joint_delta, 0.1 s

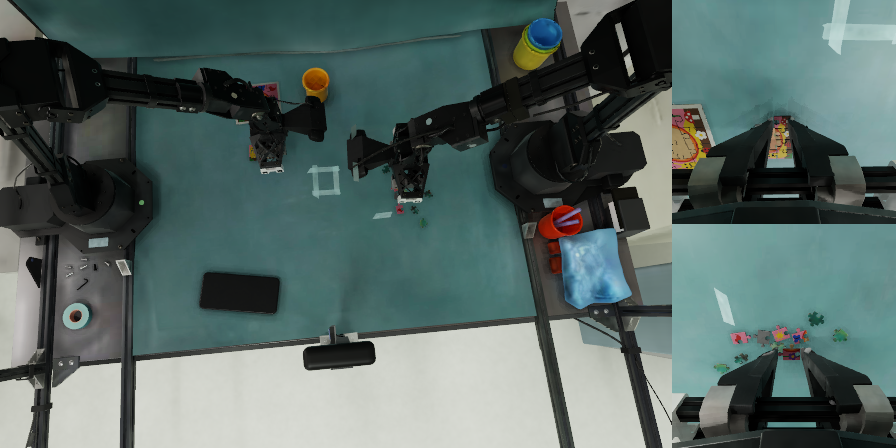R joints 0 3 38 0 48 3, -3 -167 43, 0 0 -100, 100 -6 0, 23. L joints 14 18 23 0 48 13, 94 101 20, 0 -1 -100, -100 -1 0, 15. Camera -271 -8 861, 21 -1 -98, -10 -100 -1

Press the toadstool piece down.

R498516479500503499496 L515438572494450487517
